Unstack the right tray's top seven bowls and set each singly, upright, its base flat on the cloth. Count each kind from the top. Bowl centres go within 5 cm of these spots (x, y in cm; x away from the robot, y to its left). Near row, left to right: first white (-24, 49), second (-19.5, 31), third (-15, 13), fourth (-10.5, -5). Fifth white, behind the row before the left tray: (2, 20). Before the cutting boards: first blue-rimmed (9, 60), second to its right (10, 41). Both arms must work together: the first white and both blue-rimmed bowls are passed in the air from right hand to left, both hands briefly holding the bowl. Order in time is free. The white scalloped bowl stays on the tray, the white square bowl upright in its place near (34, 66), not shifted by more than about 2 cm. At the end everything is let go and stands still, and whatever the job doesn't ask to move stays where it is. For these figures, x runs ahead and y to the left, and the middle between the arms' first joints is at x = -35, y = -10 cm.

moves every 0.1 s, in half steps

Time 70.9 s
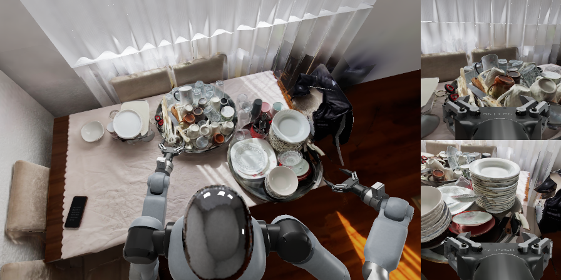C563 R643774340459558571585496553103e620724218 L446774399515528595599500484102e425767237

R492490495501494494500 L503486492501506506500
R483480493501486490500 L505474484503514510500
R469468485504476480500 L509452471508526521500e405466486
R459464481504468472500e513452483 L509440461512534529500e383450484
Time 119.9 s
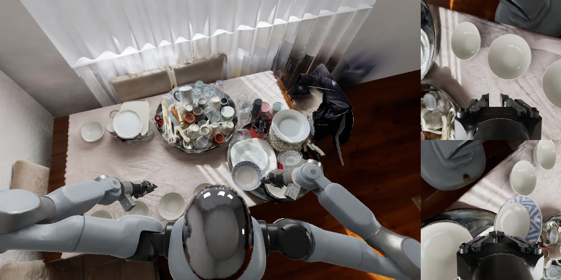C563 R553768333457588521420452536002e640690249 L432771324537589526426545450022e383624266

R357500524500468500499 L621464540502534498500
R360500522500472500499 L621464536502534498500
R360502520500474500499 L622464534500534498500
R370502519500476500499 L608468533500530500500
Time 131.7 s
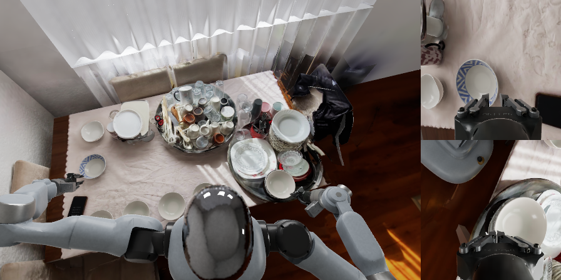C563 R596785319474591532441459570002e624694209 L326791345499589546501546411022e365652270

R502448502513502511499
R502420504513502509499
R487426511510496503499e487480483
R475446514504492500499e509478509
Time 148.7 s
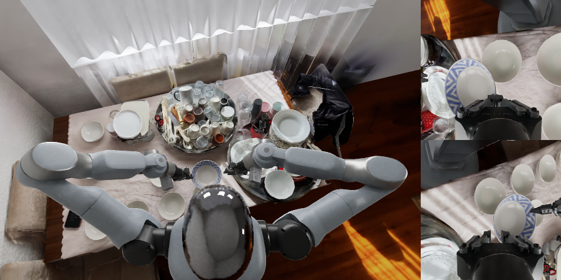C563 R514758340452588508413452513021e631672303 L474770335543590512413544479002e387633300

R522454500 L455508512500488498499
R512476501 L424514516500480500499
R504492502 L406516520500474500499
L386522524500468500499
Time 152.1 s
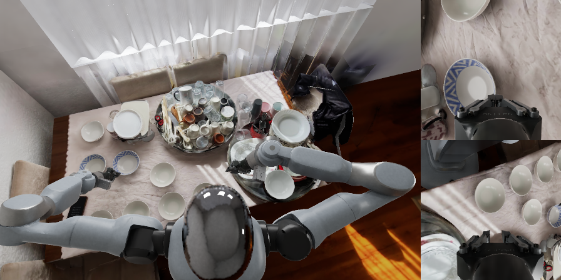C563 R516753340452587509413452512024e633671299 L367806356514589543470545416003e361664271

L500500500500500500517
L500500498500500500513
hold
hold
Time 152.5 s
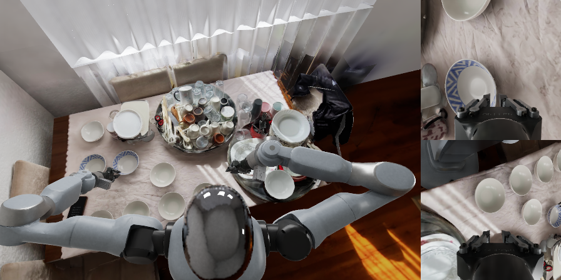C563 R516753340452587509413452512024e633671299 L367806356514589544470546416017e361663271

hold
hold
L499484492
L497468488
L496448482498500498505
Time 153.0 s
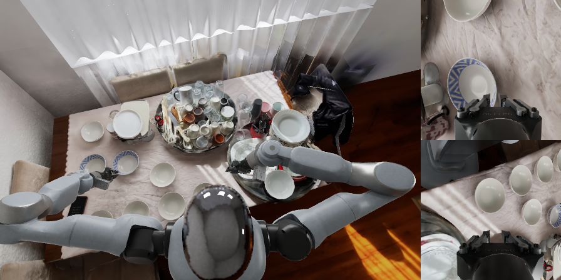C563 R516753340452587509413452512024e633671299 L366801354514589543470546416018e363658272

L498436474498500498505
L496444478500502500505
L502462482
L503486488
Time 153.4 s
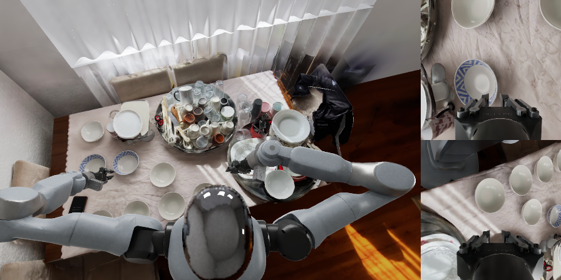C563 R516753340452587509413452512024e633671299 L365791351514589543469545416023e368647272

L502496496
L504500498
L504500498
L504500500
L504500500
L504500500
L504500498
L504500498
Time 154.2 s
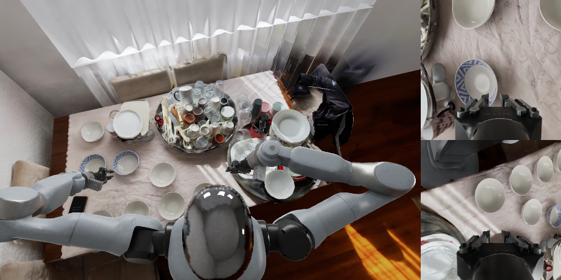C563 R516753340452587509413452512024e633671299 L365791350514589543470545416023e368646272

hold
hold
hold
hold
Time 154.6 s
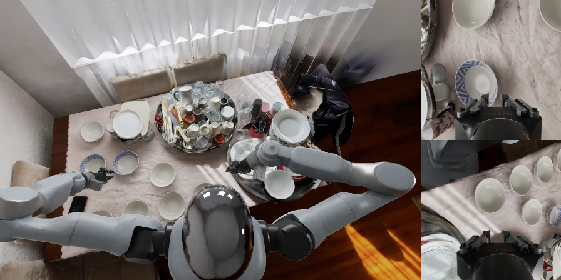C563 R516753340452587509413452512024e633671299 L365791350515589543470545416023e368646272

hold
hold
hold
hold
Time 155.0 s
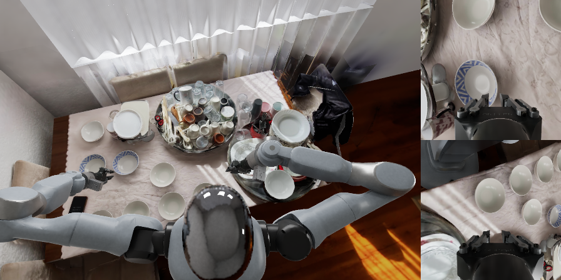C563 R516753340452587509413452512024e633671299 L365791350515589543470545416023e368646272

hold
hold
hold
hold
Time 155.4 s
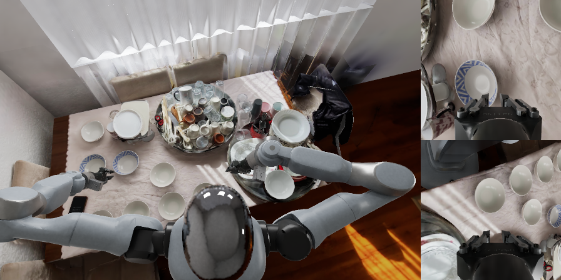C563 R516753340452587509413452512024e633671299 L365791350515589543470545416023e368646272

done
